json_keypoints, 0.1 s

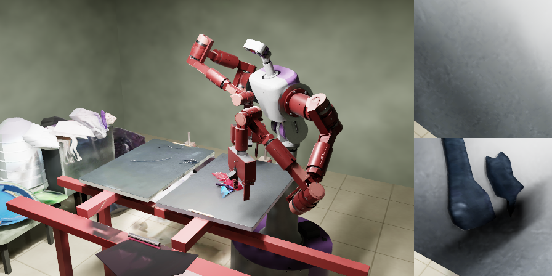R 156 7 44, 0 1 -100, 98 -21 0, 84. L 372 407 78, -2 -1 -100, 0 -100 1, 92. Camera 973 1679 810, -32 -88 -34, -94 34 0
{"right": {"points": [155.8, 6.0, 164.5, 104.7, 17.6, 44.6, 206.9, -3.9, 44.4]}, "left": {"points": [373.8, 407.5, 197.9, 371.3, 350.6, 78.4, 371.8, 462.6, 77.5]}}

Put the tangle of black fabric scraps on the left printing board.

{"right": {"points": [155.8, 6.0, 164.5, 104.8, 17.6, 44.6, 206.9, -3.9, 44.4]}, "left": {"points": [372.3, 408.5, 197.0, 369.6, 351.7, 77.4, 370.1, 463.7, 76.7]}}
